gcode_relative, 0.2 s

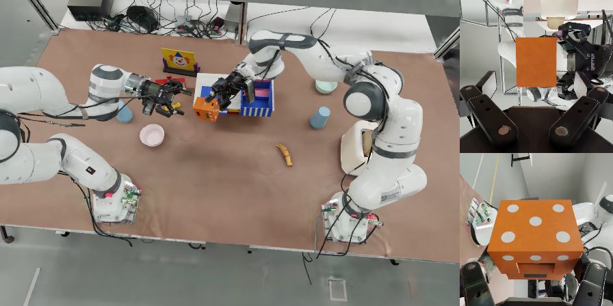R 262 106 354, -79 60 -6, 4 14 99, 72. L 265 186 360, -17 -97 -19, 99 -17 -1, 85. Camera -292 -4 1190, 40 2 -92, 8 -100 2

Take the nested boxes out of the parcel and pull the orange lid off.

T1 G91 G1 X-0.3 Y0.8 Z0.2 A0.0 B0.0 C0.0 S31.9
T2 G91 G1 X-2.0 Y-11.8 Z-2.6 A0.0 B0.0 C0.0 S85.0
